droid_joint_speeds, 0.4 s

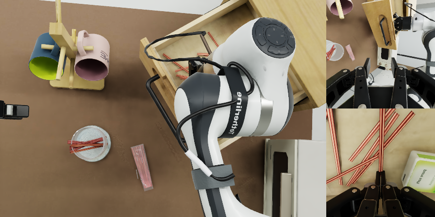R joints 4 30 1 -69 9 94 66, 681 -280 226, -7 15 -99, -88 -47 0, 3. L joints -3 5 -12 -97 -60 107 4, 592 68 402, 5 -86 -50, 3 -50 86, 44. Camera 553 -140 1010, 10 -8 -99, 5 -99 9

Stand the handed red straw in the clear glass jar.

[-0.02, 0.00, 0.01, 0.27, 0.00, -0.27, -0.06, 1.00, 0.00, 0.00, 0.00, 0.00, 0.00, 0.00, 0.00, 0.49]
